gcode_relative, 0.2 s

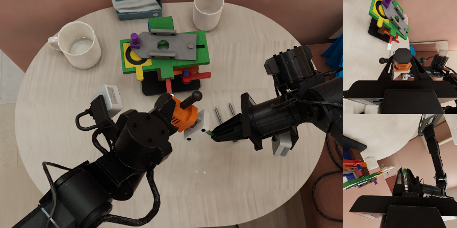R 302 -74 218, -14 83 -54, -89 13 43, 7. L 339 30 284, 71 -37 -60, 24 -67 70, 40. Camera 159 26 910, 26 -1 -97, -6 -100 0

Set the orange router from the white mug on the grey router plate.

T1 G91 G1 X0.0 Y0.0 Z0.0 A0.0 B0.0 C0.0 S0.0
T2 G91 G1 X0.0 Y0.0 Z0.0 A0.0 B0.0 C0.0 S0.0
